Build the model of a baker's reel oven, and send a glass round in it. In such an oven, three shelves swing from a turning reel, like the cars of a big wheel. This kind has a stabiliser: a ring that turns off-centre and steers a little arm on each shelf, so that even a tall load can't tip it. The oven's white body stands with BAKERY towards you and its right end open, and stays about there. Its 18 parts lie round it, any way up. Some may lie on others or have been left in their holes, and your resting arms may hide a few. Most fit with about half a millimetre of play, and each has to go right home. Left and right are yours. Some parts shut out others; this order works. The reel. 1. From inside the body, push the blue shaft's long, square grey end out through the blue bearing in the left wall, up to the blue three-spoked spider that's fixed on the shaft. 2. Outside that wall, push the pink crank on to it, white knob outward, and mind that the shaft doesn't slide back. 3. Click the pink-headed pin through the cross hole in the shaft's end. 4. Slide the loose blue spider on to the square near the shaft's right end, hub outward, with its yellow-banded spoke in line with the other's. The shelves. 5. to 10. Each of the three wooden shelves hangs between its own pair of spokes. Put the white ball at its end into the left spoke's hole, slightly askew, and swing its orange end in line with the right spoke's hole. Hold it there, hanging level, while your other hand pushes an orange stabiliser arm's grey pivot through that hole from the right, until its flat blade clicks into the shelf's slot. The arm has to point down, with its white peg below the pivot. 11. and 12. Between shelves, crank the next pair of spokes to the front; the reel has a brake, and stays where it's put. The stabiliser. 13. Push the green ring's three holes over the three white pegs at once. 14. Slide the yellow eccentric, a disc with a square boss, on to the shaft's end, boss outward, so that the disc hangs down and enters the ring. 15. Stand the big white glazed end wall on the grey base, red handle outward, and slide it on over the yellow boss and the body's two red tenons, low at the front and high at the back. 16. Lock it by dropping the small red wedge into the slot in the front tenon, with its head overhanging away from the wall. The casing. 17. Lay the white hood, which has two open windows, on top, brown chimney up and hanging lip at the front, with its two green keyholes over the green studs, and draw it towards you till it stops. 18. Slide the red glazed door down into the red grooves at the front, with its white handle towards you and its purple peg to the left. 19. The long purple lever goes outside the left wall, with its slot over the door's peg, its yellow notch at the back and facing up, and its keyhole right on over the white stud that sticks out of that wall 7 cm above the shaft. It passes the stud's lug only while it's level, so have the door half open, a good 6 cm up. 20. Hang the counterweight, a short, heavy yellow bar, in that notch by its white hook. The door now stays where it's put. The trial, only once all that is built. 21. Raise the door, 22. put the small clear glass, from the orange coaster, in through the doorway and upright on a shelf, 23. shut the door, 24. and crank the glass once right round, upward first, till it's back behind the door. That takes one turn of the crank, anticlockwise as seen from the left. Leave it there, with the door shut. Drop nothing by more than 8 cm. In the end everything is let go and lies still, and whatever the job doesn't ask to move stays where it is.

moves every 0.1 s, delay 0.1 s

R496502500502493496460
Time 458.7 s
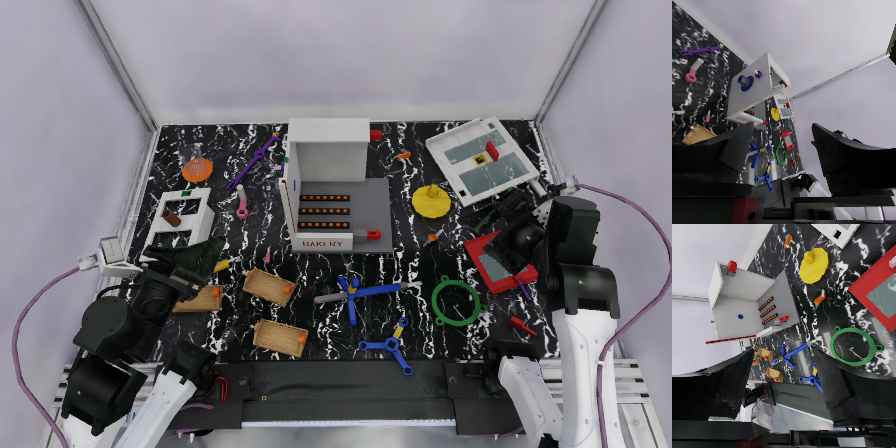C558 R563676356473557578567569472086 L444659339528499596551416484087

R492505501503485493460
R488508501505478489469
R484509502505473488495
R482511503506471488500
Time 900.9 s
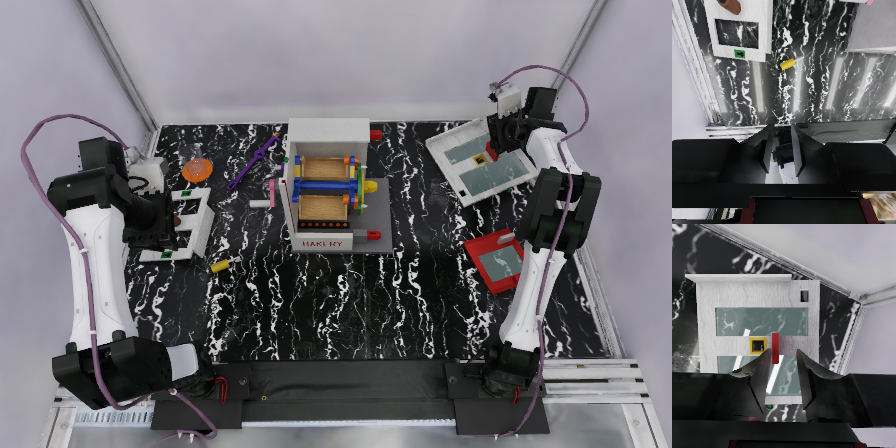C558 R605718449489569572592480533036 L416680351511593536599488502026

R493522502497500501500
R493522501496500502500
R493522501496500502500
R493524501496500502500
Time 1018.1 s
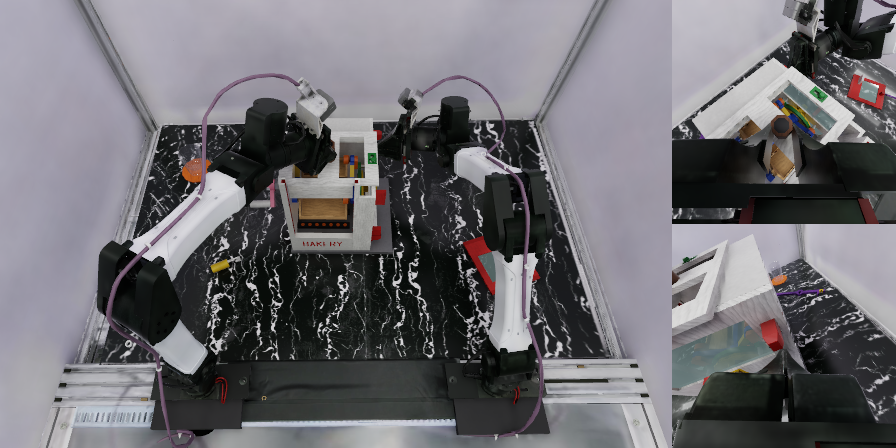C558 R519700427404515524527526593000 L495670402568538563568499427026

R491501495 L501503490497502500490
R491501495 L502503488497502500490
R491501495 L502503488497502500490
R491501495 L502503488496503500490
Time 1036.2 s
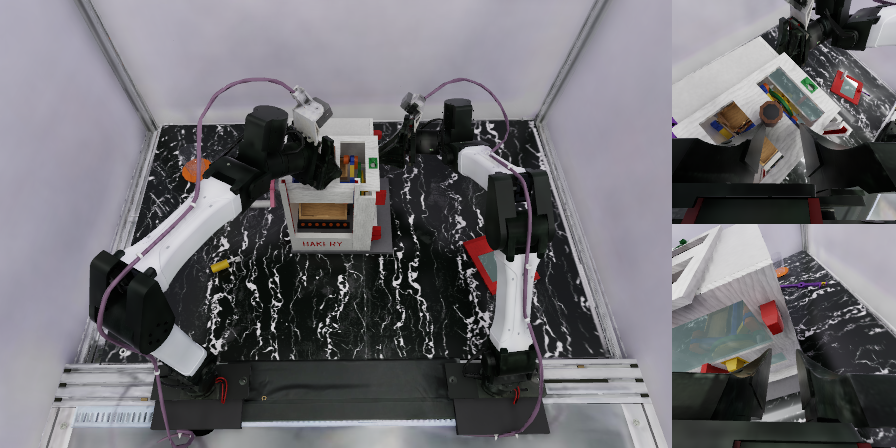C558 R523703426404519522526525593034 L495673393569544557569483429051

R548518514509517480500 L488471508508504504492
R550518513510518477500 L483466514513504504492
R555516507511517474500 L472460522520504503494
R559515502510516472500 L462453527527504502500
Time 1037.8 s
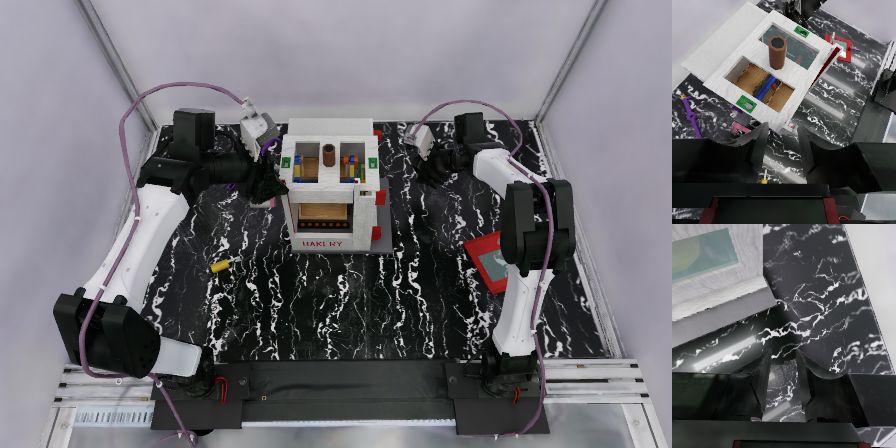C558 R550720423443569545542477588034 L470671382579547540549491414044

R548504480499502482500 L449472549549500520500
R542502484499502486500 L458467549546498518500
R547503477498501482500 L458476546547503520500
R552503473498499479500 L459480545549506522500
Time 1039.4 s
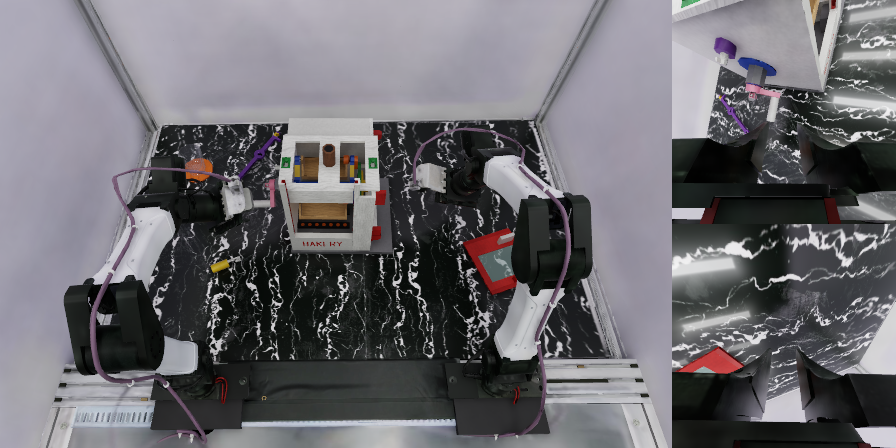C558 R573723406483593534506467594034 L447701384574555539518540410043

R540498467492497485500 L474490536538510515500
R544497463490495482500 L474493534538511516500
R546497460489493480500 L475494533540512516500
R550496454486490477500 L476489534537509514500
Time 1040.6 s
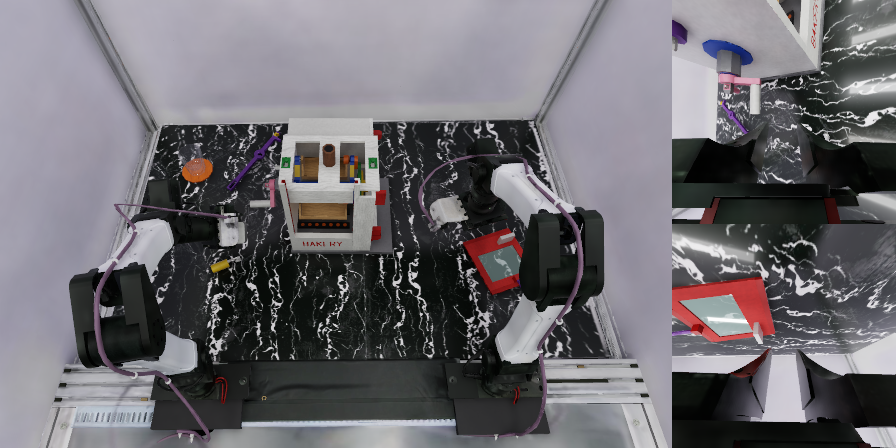C558 R588719390515598517472488595034 L442712382575555538503555416043

R529498470491499491500 L490476530521502508500
R529497469491499492500 L493482524517501507500
R528497469491499492500 L495489516511500505500
R528497471491500492500 L496495510507499503500
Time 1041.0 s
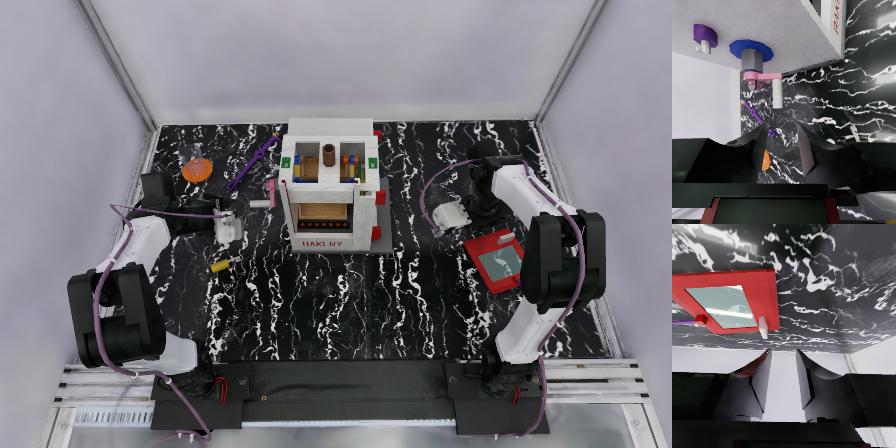C558 R590718388518597514467492594034 L440706388573552545498567426043

R526499473492501493500 L497498506504499502500
R524500475493502494500 L498499503
R523500476494503495500
R522500477494503496500 L500502498
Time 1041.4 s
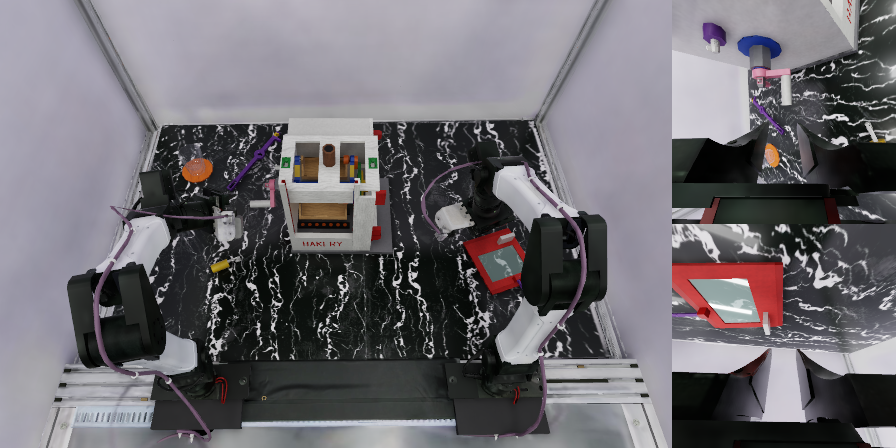C558 R592718387521597513465495594034 L439705391571551548497571430043

R522500478494503496500 L501503497
R519499481495503497500 L501503497
R511500487496501498500 L501502497
R504501493 L501503497
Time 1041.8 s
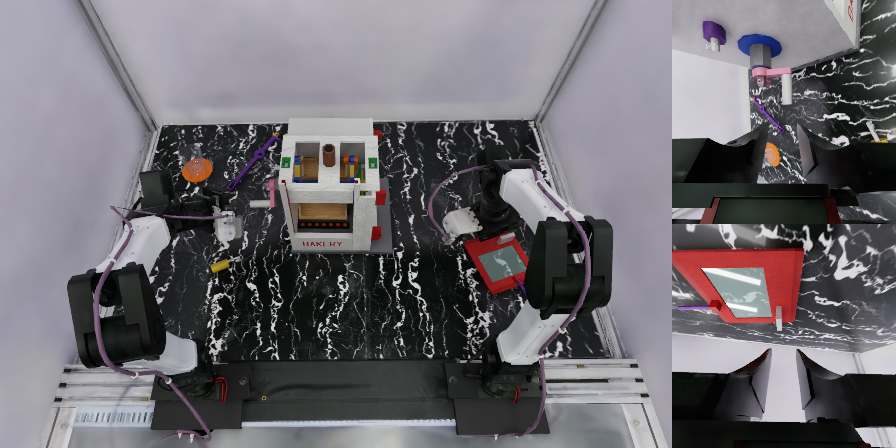C558 R597717383524597509468499595034 L439705391571551549497571430043

R500501498 L501502497
L501502497
L501502497
L501502497
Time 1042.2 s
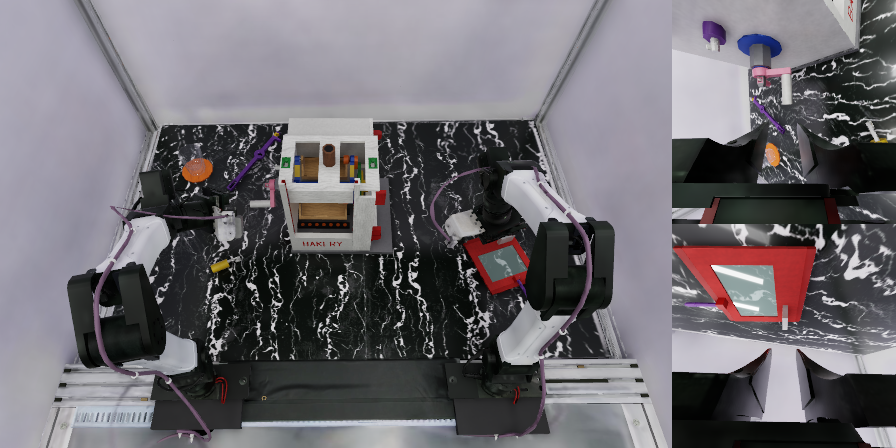C558 R597718381525597508467501594034 L439705391571551549497571430043

L501502498
hold
hold
hold
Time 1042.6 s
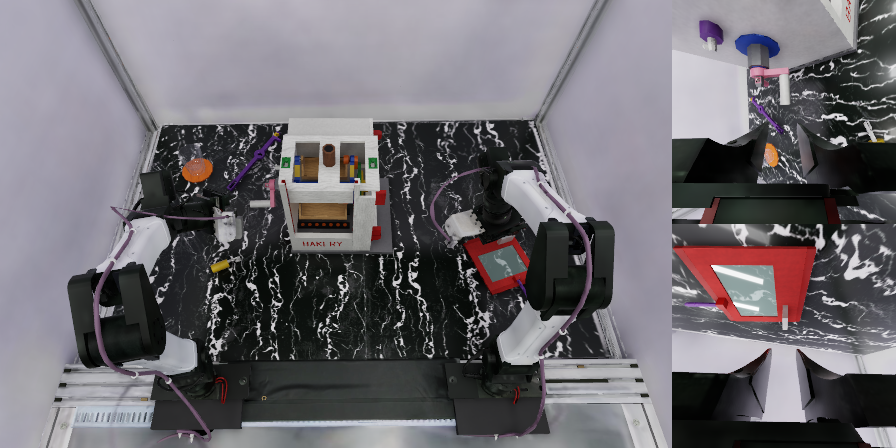C558 R597718381525597508467501594034 L439705390571551548497571429043

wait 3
L508504509500499500500
L515507516501497499500
L516509520502496499500
L517512518502498500500
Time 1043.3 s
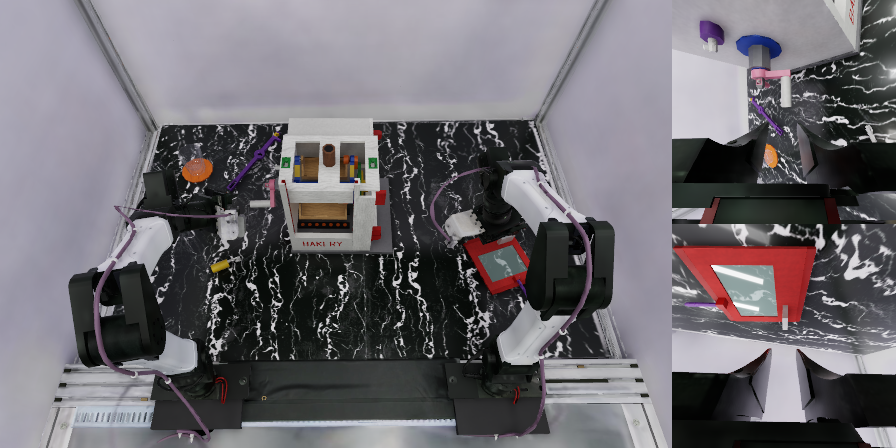C558 R597718381525597508467501594034 L441706391571551549498570429043

L513511517
L511509515502499501500
L511508512
L509508510
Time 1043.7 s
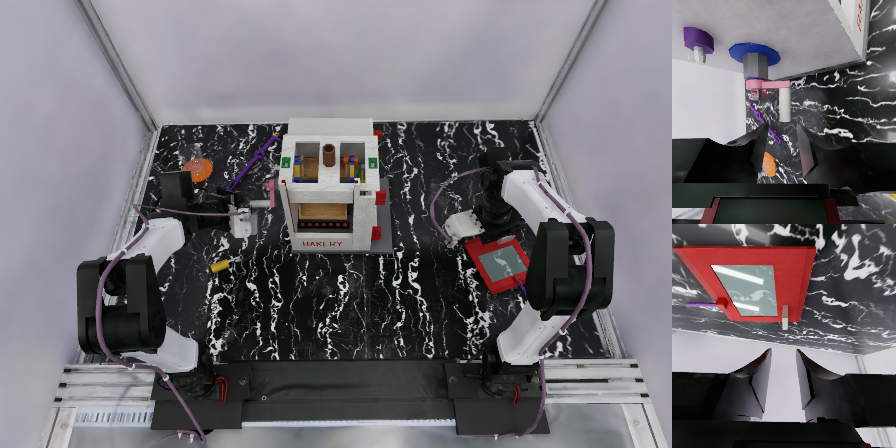C558 R597718381525597508467501594034 L446710394571551549499570429043

L506506508
L506506508501500501500
L507506507
L508508507500501501500
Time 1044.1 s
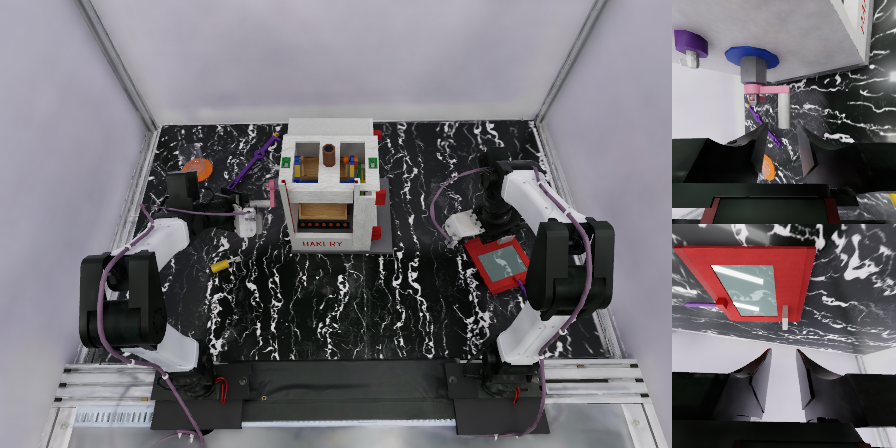C558 R597718381525597508467501594034 L447711395571551549499570428043

L508507507
L505505506
L503502506
L502501506
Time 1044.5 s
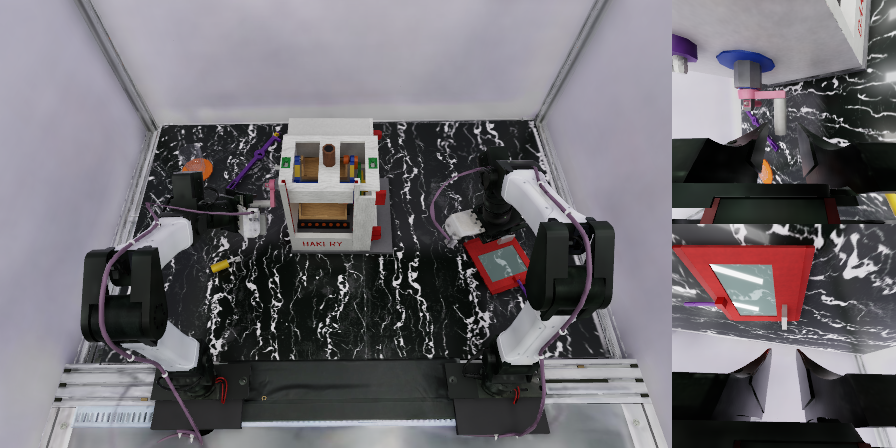C558 R597717381525597508467501594034 L449713395571552547499569427043

L502501506
L502501506
L502501505
L501500504
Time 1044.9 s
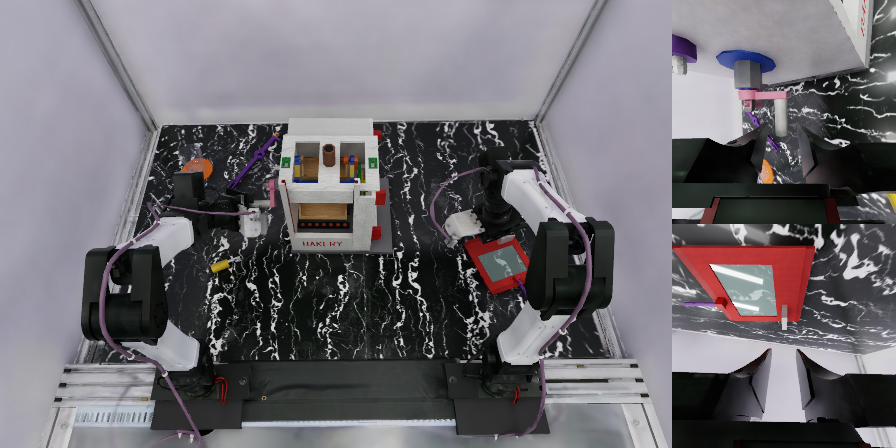C558 R597717381525597508467501594034 L449713396571552548498569428043

L500498503
L500498502
L500498501
hold
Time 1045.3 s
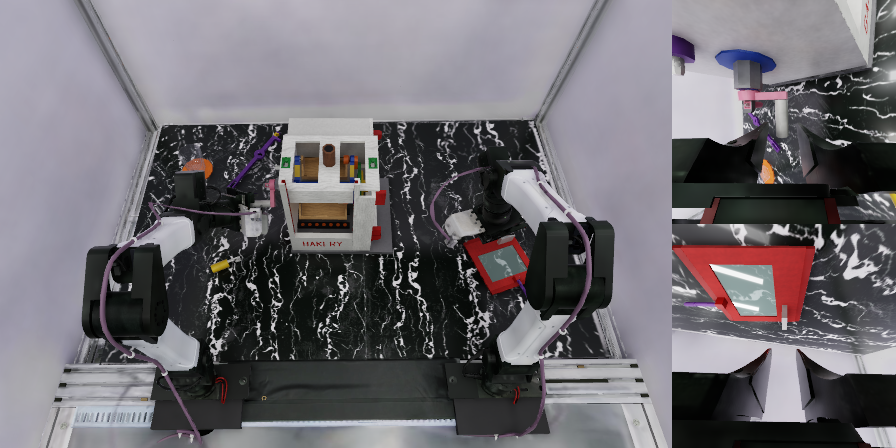C558 R597717381525597508467501594034 L450714397571552548498570428043

L500499500500500500460
L500499501500500500460
L500499500500500500471
L500499500500500499485
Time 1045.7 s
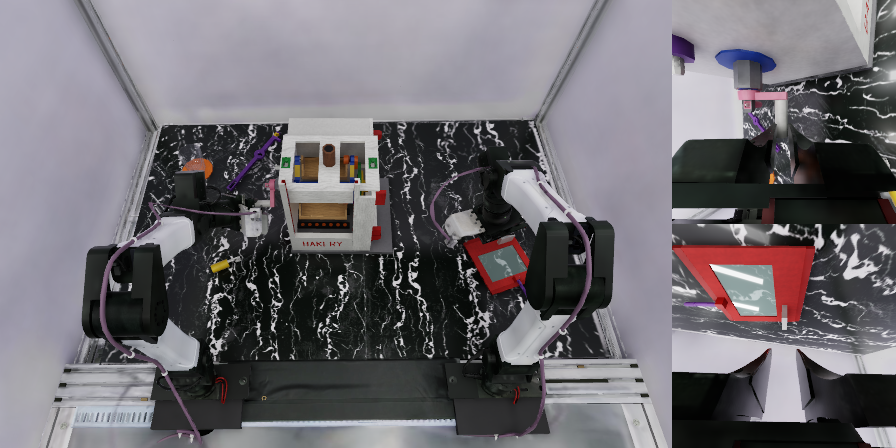C558 R597717381525597508467501594034 L449714397571552548498570428017

L500498500500500499484
L500498500500500500484
L500498501
L500498501
L500498500
L500498501
L500499501
L500498500
L500499501
L500501504501500500490
L500504508502500500490
L499504508
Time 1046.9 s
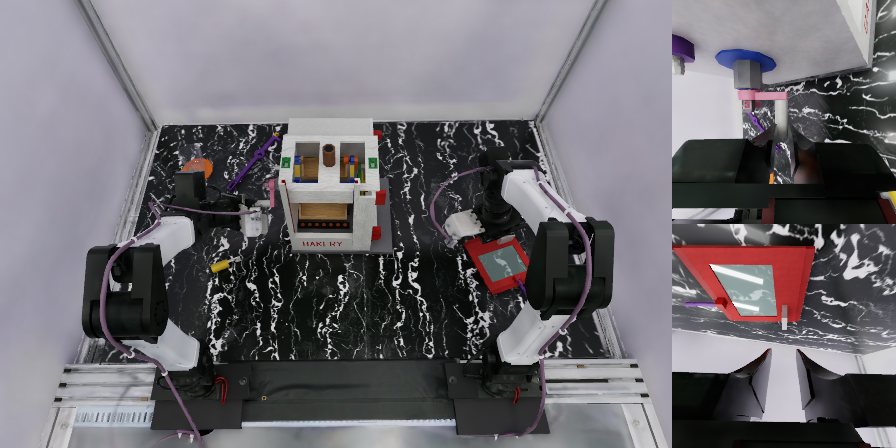C558 R597717381525597508467501594034 L449714397571552548498569428017

L500505509
L500506509
L500507510501500500490
L500507511
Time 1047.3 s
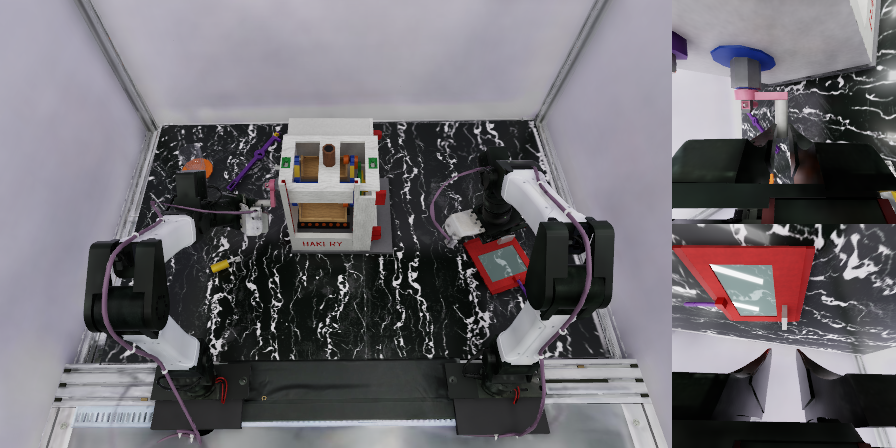C558 R597717381525597508467501594034 L450715398571552548498569428017

L500506511
L500506511
L500504508
L500503506
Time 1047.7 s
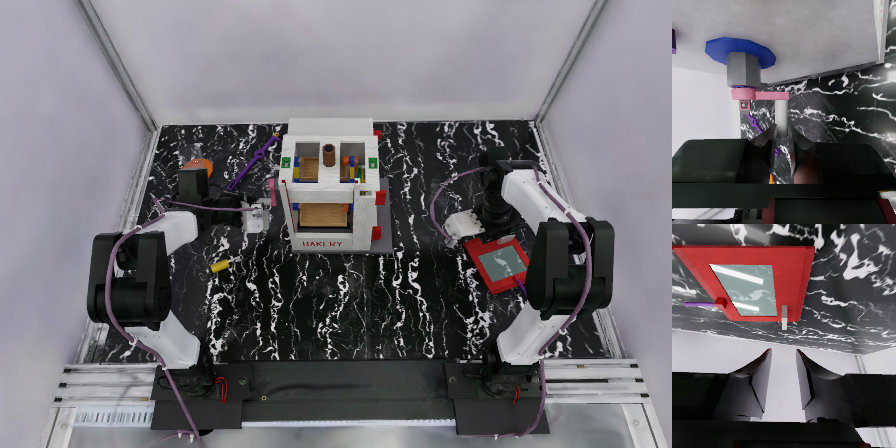C558 R597717381525597508467501594034 L450717400571552547498569427017

L500502504
L500502504
L500502504
L500502504
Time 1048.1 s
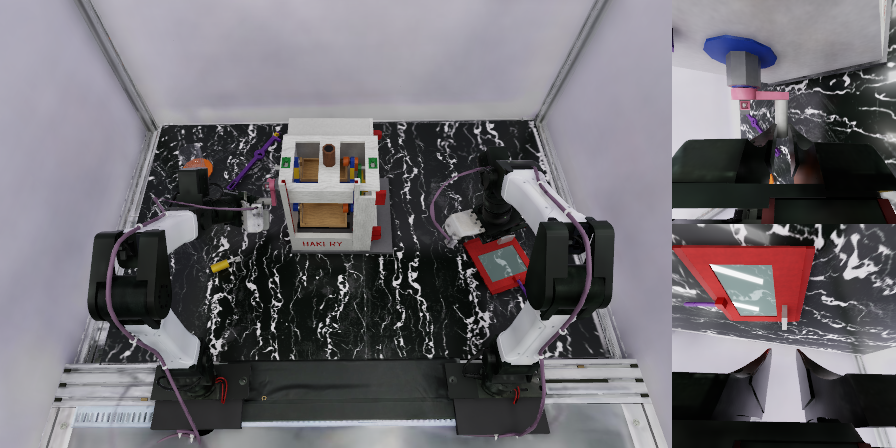C558 R597717381525597508467501594034 L450717401571552547498569427017

L499502504
L499501503
hold
hold
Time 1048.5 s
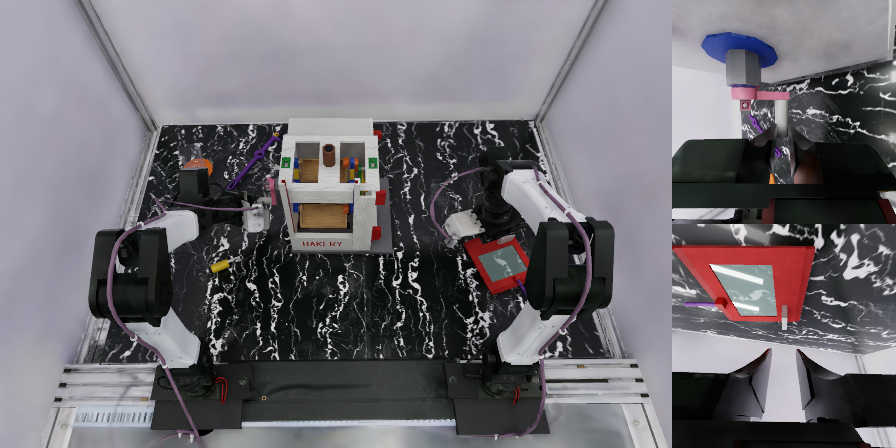C558 R597717381525597508467501594034 L450717402571552548498570428017

hold
L499500500500500500524
L499500500499500500524
L500500500499500500522
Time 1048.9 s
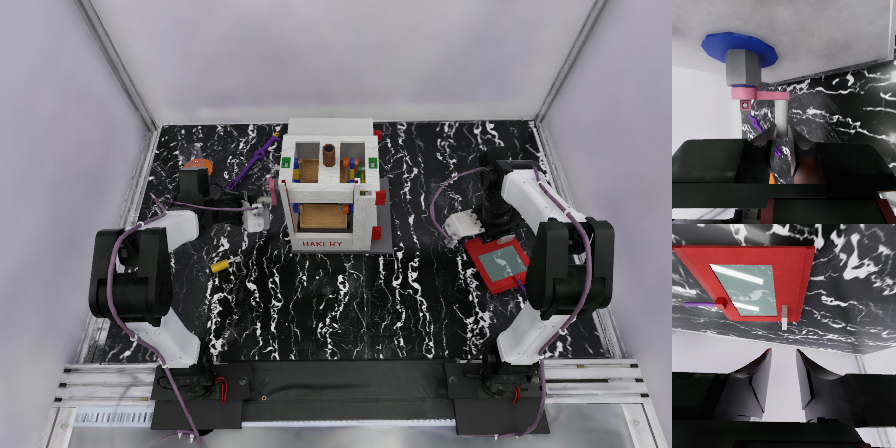C558 R597717381525597508467501594034 L450717402571551548498570428028

hold
L500500498
L500500497
L500501497
L500501497
L500500497
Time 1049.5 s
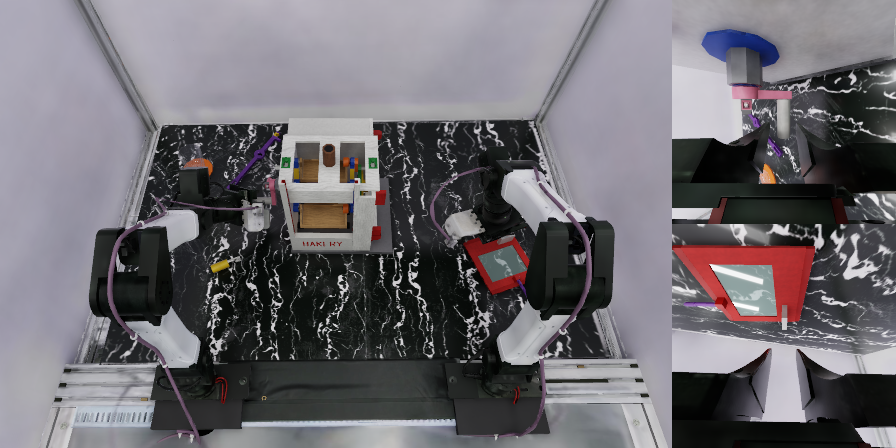C558 R597717381525597508467501594034 L449717402571552549498570428040

L500500498
hold
hold
hold
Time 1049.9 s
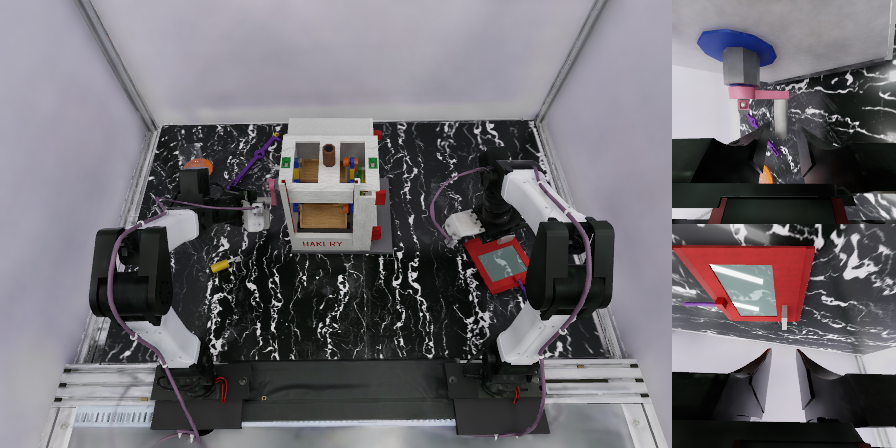C558 R597717381525597508467501594034 L449718402571552548498569427040

hold
hold
L500498500
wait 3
L501498500
R502514506503501499500 L501498500
R503524511506501499500
R503529512506501499500
R504533506503501500500
R504529503
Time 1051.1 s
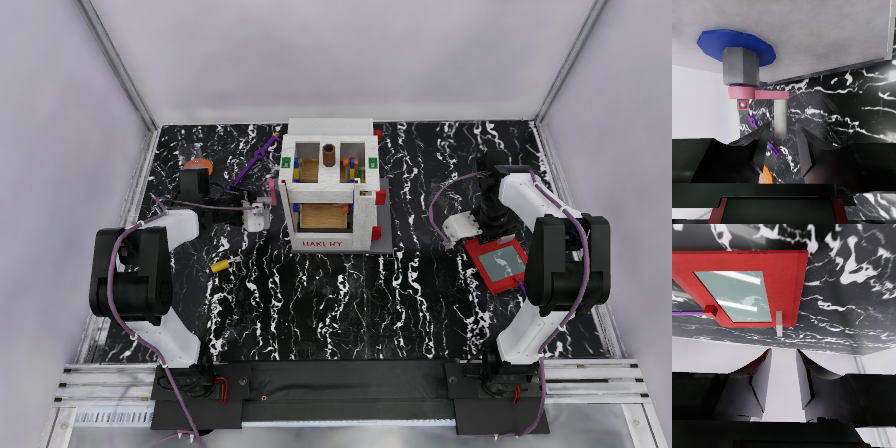C558 R597723383525596510467498594034 L449718402571552548498569427040

R504525500501501500500
R503523497
R502520497
R501515496
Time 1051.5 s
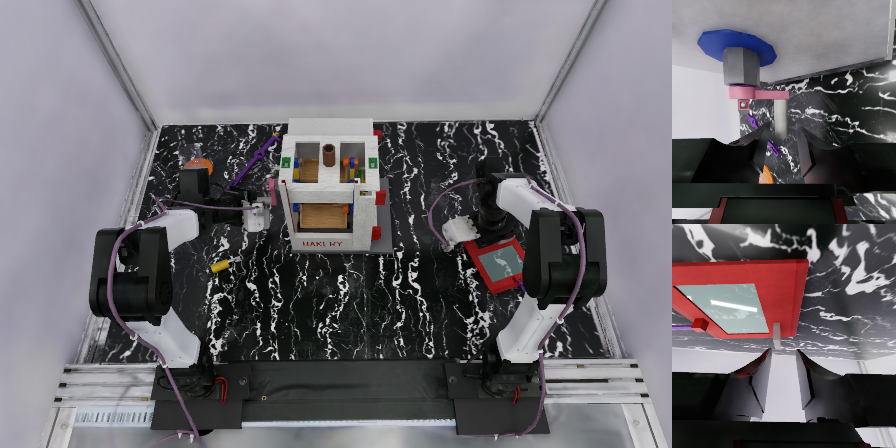C558 R599728384525596511468497595034 L449718402571552548498569427040

R501514495499500500500
R501514494
R501516493497499500500
R501518491497499500500
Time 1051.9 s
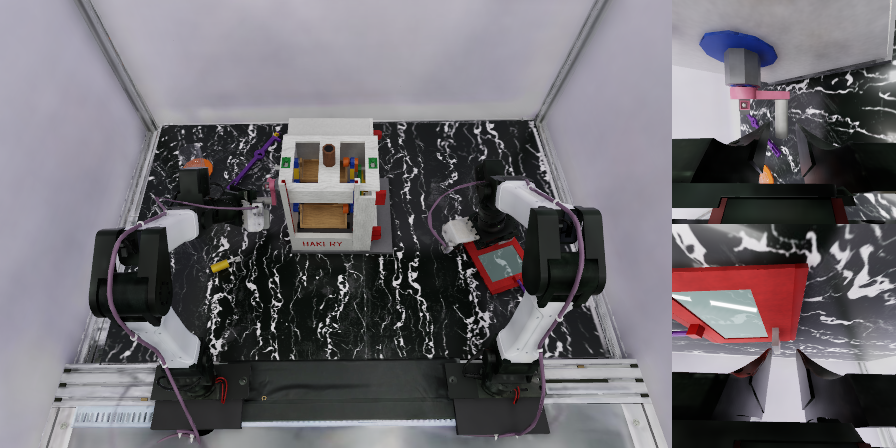C558 R599731385525596511469497595034 L450718402571552548498569427040

R501516492497499500500
R501513492
R501510494
R500508494
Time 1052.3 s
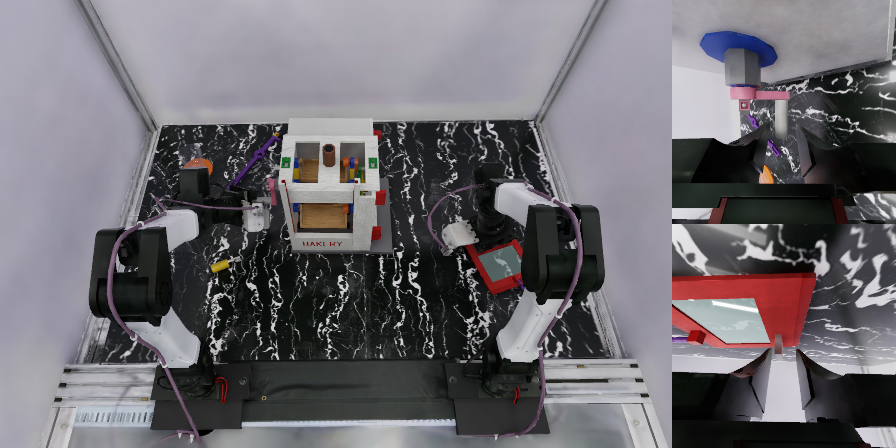C558 R599733384525596510469498595034 L450718402571552548498569427040

R500508494
R500508493
R500508493
R500507494
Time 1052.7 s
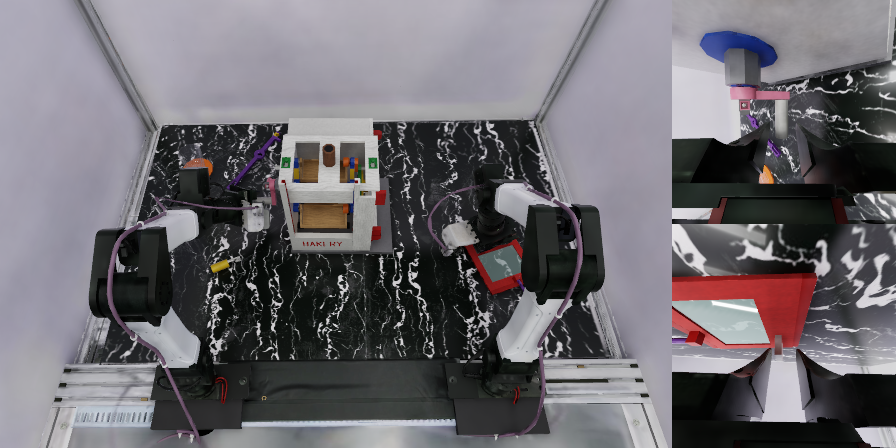C558 R599734383525596510469498595034 L450718402571552548498569427040

R500503497
hold
hold
hold
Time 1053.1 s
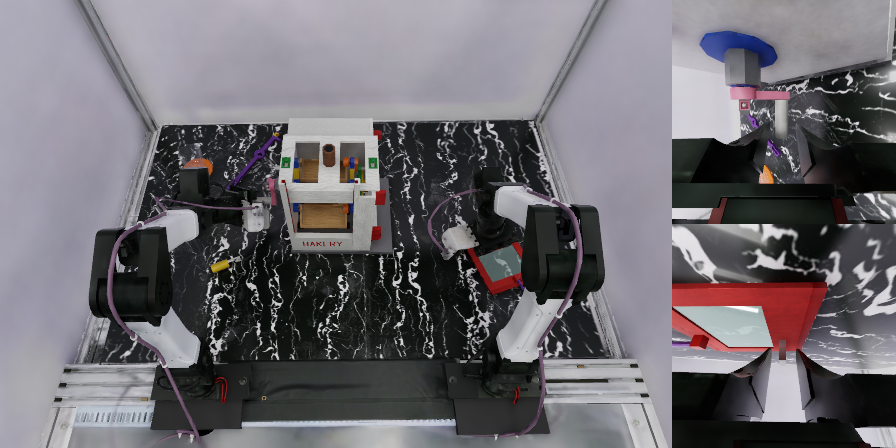C558 R599735382525596509468499595034 L450718402571552548498569427040

hold
R500500499500500500465
R500500499500501500465
R500500500500501500478
